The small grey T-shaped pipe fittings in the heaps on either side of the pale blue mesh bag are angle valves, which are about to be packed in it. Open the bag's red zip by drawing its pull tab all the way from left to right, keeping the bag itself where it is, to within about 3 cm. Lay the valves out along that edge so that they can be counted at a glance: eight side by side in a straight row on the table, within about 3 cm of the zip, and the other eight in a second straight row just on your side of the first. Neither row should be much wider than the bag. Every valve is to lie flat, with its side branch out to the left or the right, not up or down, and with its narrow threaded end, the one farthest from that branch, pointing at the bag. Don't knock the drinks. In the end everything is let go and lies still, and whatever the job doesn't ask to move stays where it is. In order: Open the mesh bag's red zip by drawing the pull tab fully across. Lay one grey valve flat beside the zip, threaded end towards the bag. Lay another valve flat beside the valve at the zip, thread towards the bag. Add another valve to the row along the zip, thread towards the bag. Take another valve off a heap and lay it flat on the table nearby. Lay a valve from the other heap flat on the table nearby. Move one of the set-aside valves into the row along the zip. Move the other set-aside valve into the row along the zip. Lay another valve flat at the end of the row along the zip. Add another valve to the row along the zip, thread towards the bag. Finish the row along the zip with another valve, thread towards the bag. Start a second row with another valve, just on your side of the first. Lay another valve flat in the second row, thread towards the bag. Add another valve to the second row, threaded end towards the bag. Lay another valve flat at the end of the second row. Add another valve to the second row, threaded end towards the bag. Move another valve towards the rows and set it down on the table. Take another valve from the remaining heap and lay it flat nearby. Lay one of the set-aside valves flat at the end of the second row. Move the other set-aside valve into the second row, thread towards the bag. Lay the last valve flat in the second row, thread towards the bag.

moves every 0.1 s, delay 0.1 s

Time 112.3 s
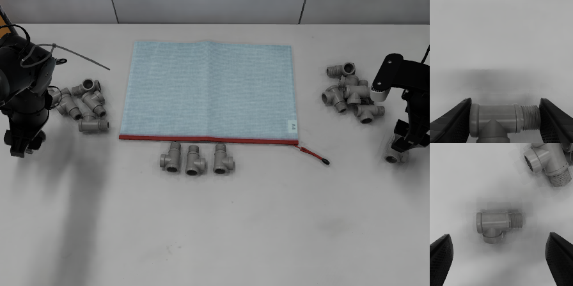C562 R582656339496600497552505585075 L416666341462593501507502600054

R501498500 L496492502
L496494502
L497495501
L497497500
L498498500
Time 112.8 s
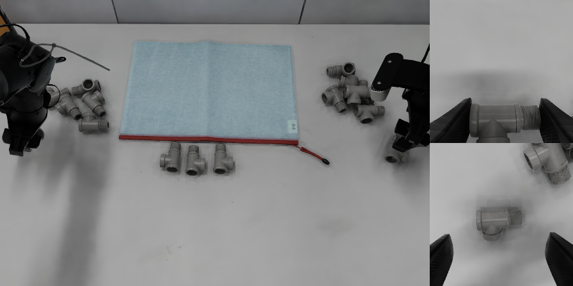C562 R583655339497600496552504585075 L416664341461592502506501600054

L499498501
hold
hold
hold
hold
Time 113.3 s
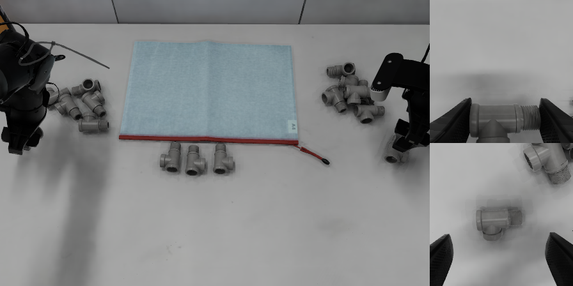C562 R583655339497600496552504585075 L416664341461592502506500600054

R503505499500498500500 L497504500498500500490
R506510499500495500500 L495507499496499500490
R507526499500495500500 L495518499495499500490
R506540499500495500500 L496529498495500500490
R505545500 L499533497496500499490
R505542501 L501531499
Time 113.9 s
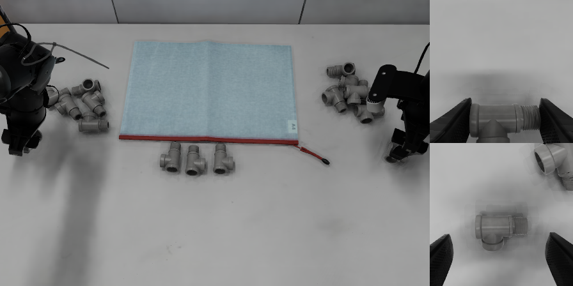C562 R583663338497600495548506588075 L414668341460592498504504600054

R504529501 L500524499
R504518501 L500518498
R504510501 L500512498
R504506501 L500510498
R504504500 L500509497499501500514
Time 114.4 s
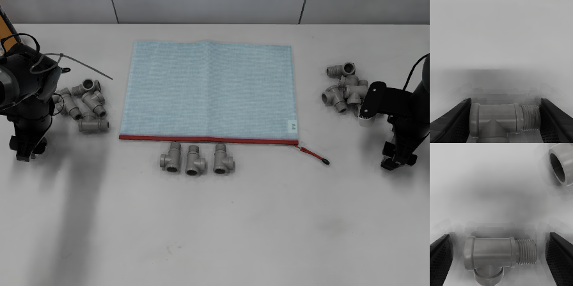C562 R583672338498600495547505588075 L414674342461592498504504600054

R504504500 L500508497499501500507
R504504500501500500460 L500508497
R503504500501500500460 L500508497
R502503500500500500460 L500500497
R501502500500500500460 L500490498
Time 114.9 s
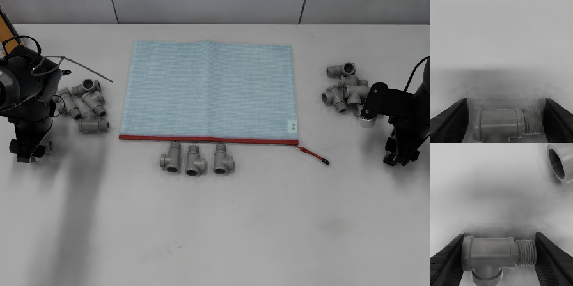C562 R584673338498600496547505588053 L414675342461592498505504600061

R501496500500500500460 L500471499499500499500
R501491500500500500460 L501454499500500497500
R501475499 L503455500500499489500
R501459500 L504465500500498481500
R496448500 L506481499500498474515
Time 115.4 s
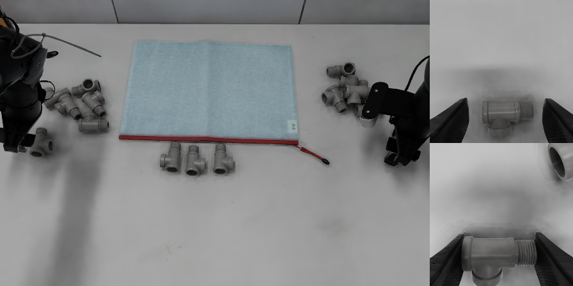C562 R584671338498600495547505588053 L414664342466594497504504600061

R490445501501499500490 L508490499500499471515
R469459497500495501490 L508494500501500478508
R448471494499491502490 L507494501501501486500
R427483492498488502490 L506494502501501493500
R415488491499487503490 L505494502501501496500
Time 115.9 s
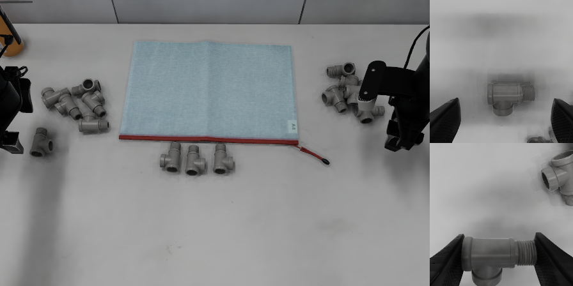C562 R575657338498600495540505591053 L415662341494600495502505600075

R408489491500486504490 L504494502
R406491490501486504490 L503494502
R407497489500486504490 L503494502
R408504488499486504490 L502495501
R416510488498488504490 L501496501
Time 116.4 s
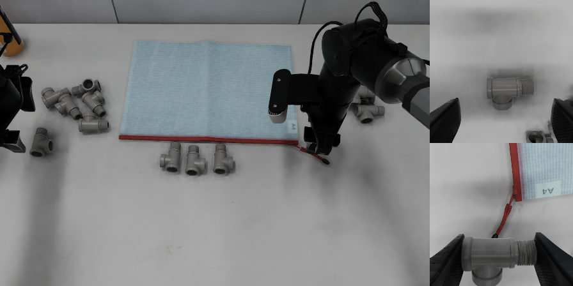C562 R538656336496600495519505598053 L416661341496600496503505600075

R424514489498489504490 L500498501
R446510491499493503490
R464505493499496502490
R481499496
R490495499
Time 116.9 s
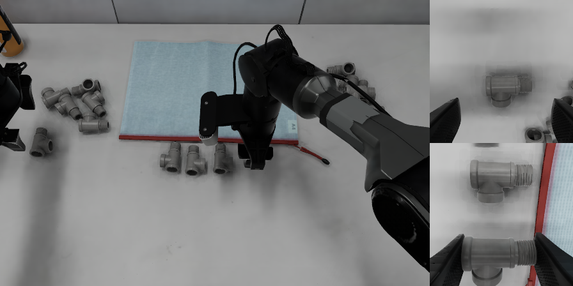C562 R515662333495600493504507600053 L416660341497600496503504600075

R494494499
R495494498
R495494498
R495494498
R496494498
R497496498
